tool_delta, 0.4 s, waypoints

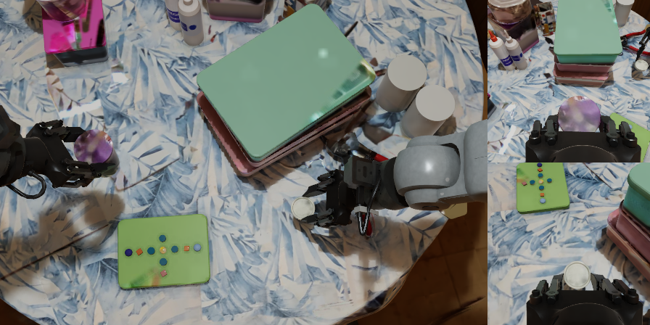R 112 1051 248, -47 88 3, 6 0 100, 43. L -219 861 292, 47 82 33, 57 0 -82, 58. Camera 1123, 0 95 30, 100 0 0

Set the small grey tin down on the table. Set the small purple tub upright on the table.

R481497538500500500486 L442493500498500504485
